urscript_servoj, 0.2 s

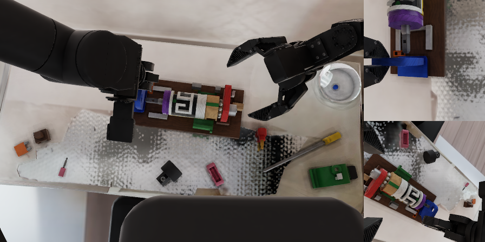R joints -122 -30 160 -106 -53 -22 24, 356 -51 160, -19 58 -79, 88 46 14, 100. L joints 66 153 28 -120 -25 11 -38, 389 151 67, 26 0 -97, 3 100 1, 12. Camera 135 36 855, 21 2 -98, 9 -100 0
servoj([-2.1274, -0.5187, 2.8010, -1.8500, -0.9264, -0.3923, 0.4189]) # right
rq_move(18) # right
servoj([1.1508, 2.6621, 0.4855, -2.1005, -0.4395, 0.1913, -0.6560]) # left
rq_move(226) # left

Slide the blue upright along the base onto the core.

servoj([1.1655, 2.6650, 0.4825, -2.1057, -0.4601, 0.2145, -0.6508]) # left
rq_move(255) # left
